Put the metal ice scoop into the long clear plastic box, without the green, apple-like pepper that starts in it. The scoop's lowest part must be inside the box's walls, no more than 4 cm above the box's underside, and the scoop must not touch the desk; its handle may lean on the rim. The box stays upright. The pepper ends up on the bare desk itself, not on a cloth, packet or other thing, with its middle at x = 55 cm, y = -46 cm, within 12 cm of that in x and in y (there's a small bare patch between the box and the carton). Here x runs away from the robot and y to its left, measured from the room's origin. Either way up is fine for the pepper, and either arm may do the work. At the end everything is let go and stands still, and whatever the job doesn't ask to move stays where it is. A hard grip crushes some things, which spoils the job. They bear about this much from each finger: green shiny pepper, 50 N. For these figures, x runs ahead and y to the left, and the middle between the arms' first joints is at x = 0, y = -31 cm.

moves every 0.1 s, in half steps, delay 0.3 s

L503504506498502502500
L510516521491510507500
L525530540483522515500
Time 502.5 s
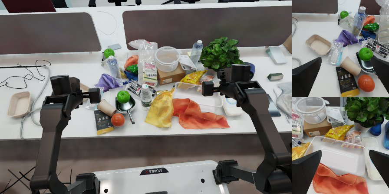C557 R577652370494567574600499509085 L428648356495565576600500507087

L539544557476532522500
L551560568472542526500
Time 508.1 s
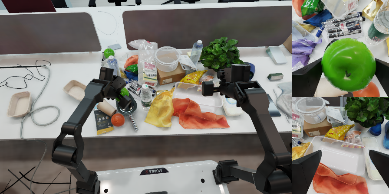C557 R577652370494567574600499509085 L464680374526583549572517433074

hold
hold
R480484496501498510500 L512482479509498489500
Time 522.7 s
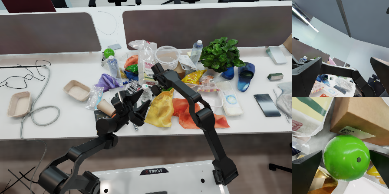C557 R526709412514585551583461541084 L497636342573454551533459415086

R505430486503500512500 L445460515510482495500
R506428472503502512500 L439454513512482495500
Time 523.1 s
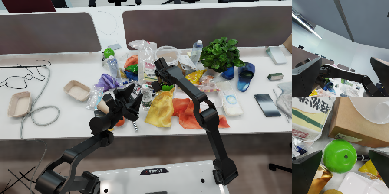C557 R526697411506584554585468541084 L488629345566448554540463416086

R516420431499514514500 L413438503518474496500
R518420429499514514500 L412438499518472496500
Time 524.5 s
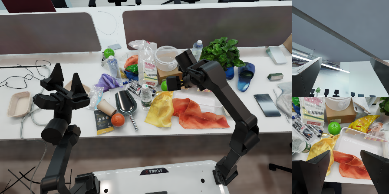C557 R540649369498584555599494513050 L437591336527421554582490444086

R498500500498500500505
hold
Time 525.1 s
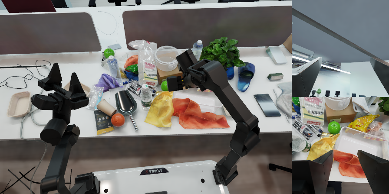C557 R540648368498584554599494513043 L437590336527420554583491445086

R482512502500498500500
R429542506498492502500
R361586505492482501500
R308624486490476501500
R285654454488472499500
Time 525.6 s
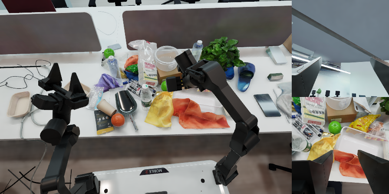C557 R537650368497584554599494514043 L437590336527420554583491445086

R288666420488472499500
R316660400490474497500
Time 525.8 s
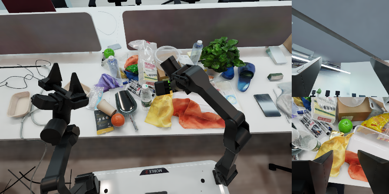C557 R522660368493586551598495521043 L437590336527420554583491445086

R362634402492480497500
R419586431496488498500
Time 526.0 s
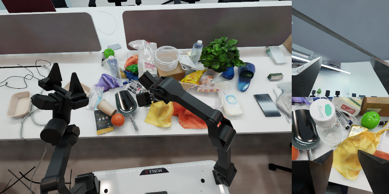C557 R500677362489588547595496531043 L437590336527420554583491445086

R470534473
R496506496
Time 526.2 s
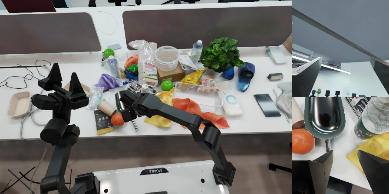C557 R482692352486589543592496539043 L437590336527420554583491445086

R502498504
R502500500
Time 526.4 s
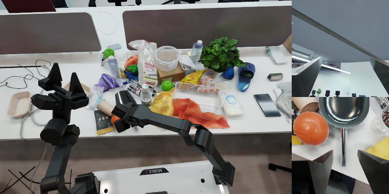C557 R476700345485590541590496543043 L437590336527420554583491445086

hold
hold
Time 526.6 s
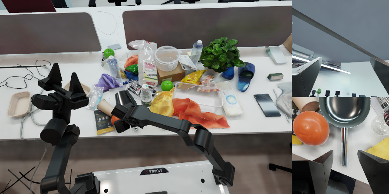C557 R476700346485590541590495542043 L437590336527420554583491445086

hold
hold
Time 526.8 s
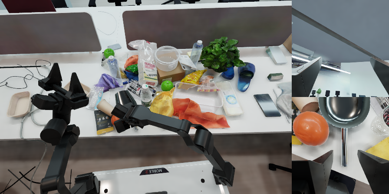C557 R476700346485590541591495542043 L437590336527420554583491445086

hold
hold
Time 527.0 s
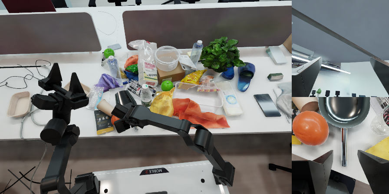C557 R476700346485590541591495542043 L437590336527420554583491445086

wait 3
R500510502
R500524504
R500530506
R500520506
R498520506500500500495
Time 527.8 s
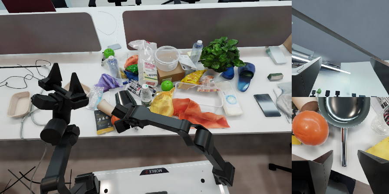C557 R476701346485590542591495542043 L437590336527420554583491445086

R497524508500500500495
R497526508
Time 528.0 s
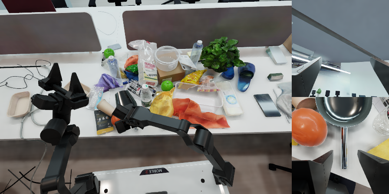C557 R476704347485590542591495542043 L437590336527420554583491445086

R497526510
R495526512
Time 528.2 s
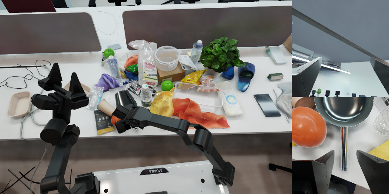C557 R476706347485590542591496542037 L437590336527420554583491445086

R495522508
R495520508
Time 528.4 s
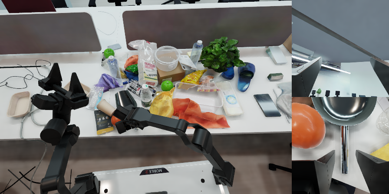C557 R476709348485590542591495542036 L437590336527420554583491445086

R495518510
R497514508500500500491
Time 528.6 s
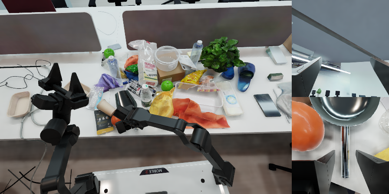C557 R475711349485590542591495542036 L437590336527420554583491445086

R500510506500500500491
R498504502500500500482
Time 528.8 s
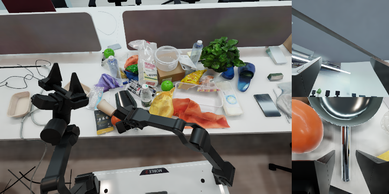C557 R475713350485590542591495542036 L437590336527420554583491445086

R500504500498498500485
R500502500498498500486
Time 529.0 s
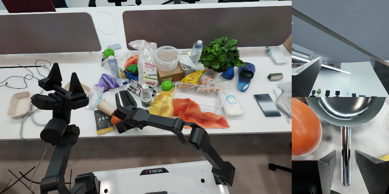C557 R475714351485590542591495542028 L437590336527420554583491445086

R500500500500500500489
R506472502500500500490
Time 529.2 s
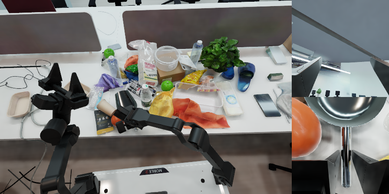C557 R475715351485590542591495542018 L437590336527420554583491445086

R512446505500500500494
R513414509502494502494
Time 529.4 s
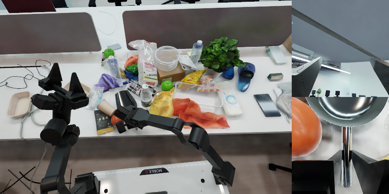C557 R475715351485590541590496543014 L437590336527420554583491445086

R513400513503488506494
R511388517507476511490
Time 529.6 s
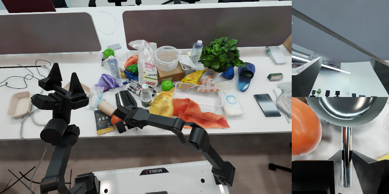C557 R475712351486590541590495543014 L437590336527420554583491445086

R510384519509468513490
R511382517513464513490
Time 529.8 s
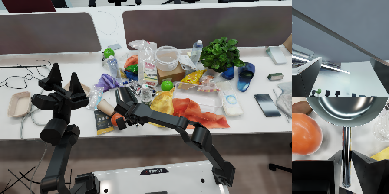C557 R477704352484590541590496544014 L437590336527420554583491445086

R513382513515464513490
R517384509517464511490
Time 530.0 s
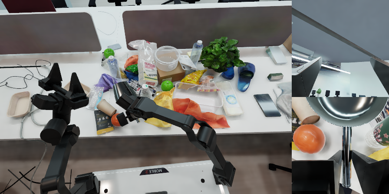C557 R477693354476588541585499552014 L437590336527420554583491445086

R522386506519466512490
R526390502521468512490
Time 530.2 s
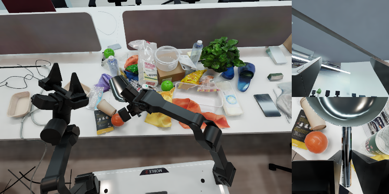C557 R478681356467585540578501562014 L437590336527420554583491445086

R528390500523468512490
R531394495525470508490
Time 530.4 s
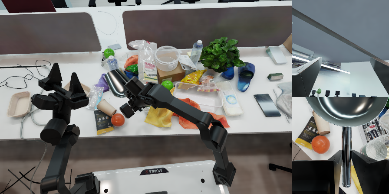C557 R480670356459582540570500571014 L437590336527420554583491445086

R535392491527470510490
R537400489527472508490
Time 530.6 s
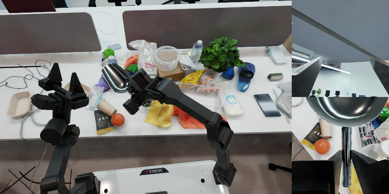C557 R482659357451577540562498579014 L437590336527420554583491445086

R537402487527472508490
R529420488523478508490
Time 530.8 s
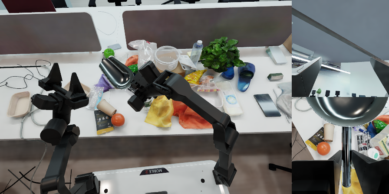C557 R485649356444572541553493584014 L437590336527420554583491445086

R523438490517484507490
R510470495508492503490
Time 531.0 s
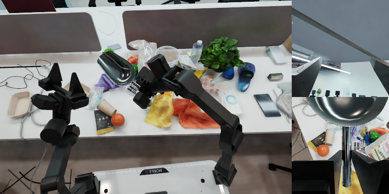C557 R488639356438567541545487588014 L437590336527420554583491445086

R504490498
hold
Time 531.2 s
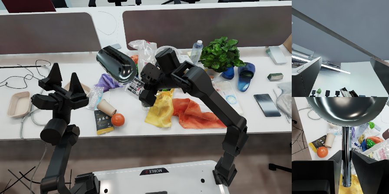C557 R491631354433562541538482591014 L437590336527420554583491445086

hold
hold
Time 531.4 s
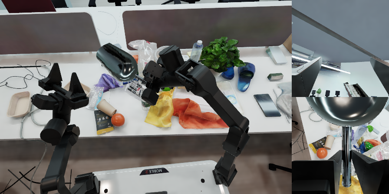C557 R492628354431560541537480591014 L437590336527420554583491445086

hold
R505502506500500498490
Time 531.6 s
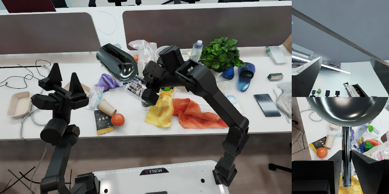C557 R492629354432561540536480591014 L437590336527420554583491445086

R520514526503502492490
R544536550503506484490
R570556572504508474490
R595570586503510466490
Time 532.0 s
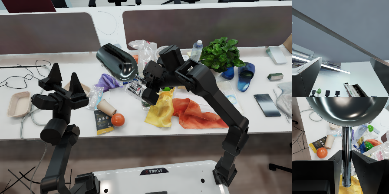C557 R493629355432561541536480591014 L437590336527420554583491445086

R619580592501510462490
R641590588497508460490
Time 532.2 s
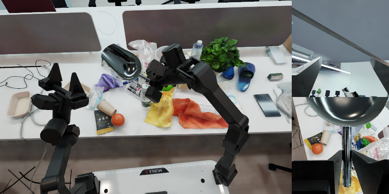C557 R498633360437565542537477590014 L437590336527420554583491445086

R660594579493506459490
R675596565487506461490
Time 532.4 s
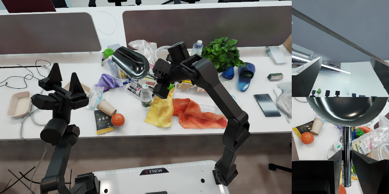C557 R508640369446572544536472589014 L437590336527420554583491445086

R681594545483504462490
R683590525481502466490
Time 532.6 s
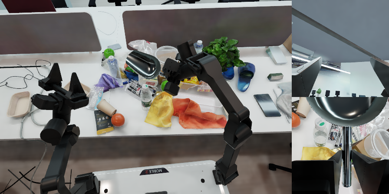C557 R524650378458579544534469589014 L437590336527420554583491445086

R676584507476500472490
R663576489476498478490
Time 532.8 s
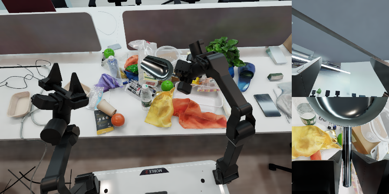C557 R542659384469586541532469590014 L437590336527420554583491445086

R646566476477498484490
R623556468479498488490
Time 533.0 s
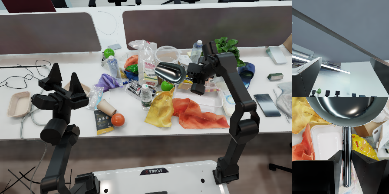C557 R560668385479592534529473592014 L437590336527420554583491445086

R597542468482498495490
R571532472486498497490
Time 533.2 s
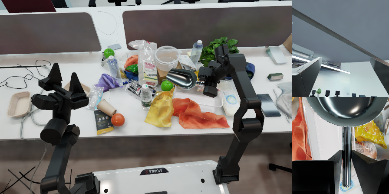C557 R576675384484595526527479594014 L437590336527420554583491445086

R540518481490498497490
R513508493
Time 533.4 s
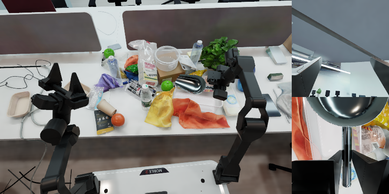C557 R588680381487597519525485596014 L437590336527420554583491445086

hold
hold
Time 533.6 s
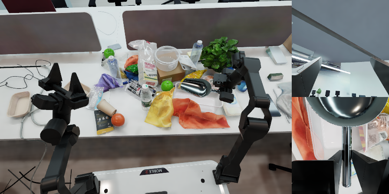C557 R594683378487598515524489596014 L437590336527420554583491445086

hold
hold
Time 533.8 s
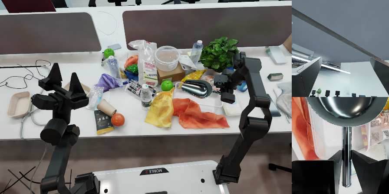C557 R595683377488598513524490597014 L437590336527420554583491445086

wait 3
R498508502492498497490
R494520503485494493490
R494526505481494488490
R492528505479494488490
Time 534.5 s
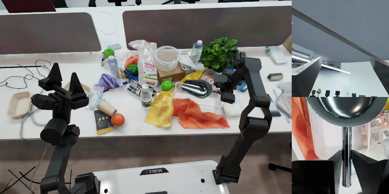C557 R595683378488598513524490597014 L437590336527420554583491445086

R496518504485496491490
R496518502491498489490
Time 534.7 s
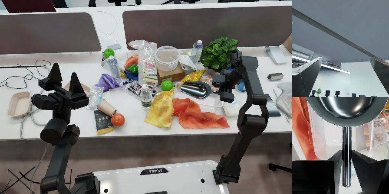C557 R594686378491599507521496598014 L437590336527420554583491445086

R496524502493500483490
R494530501494500479490
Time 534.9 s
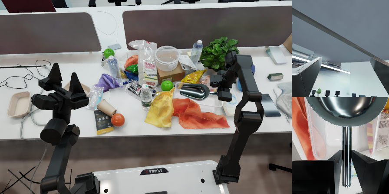C557 R593688379495600500519501598014 L437590336527420554583491445086

R492530501494500479490
R494526501496500482490
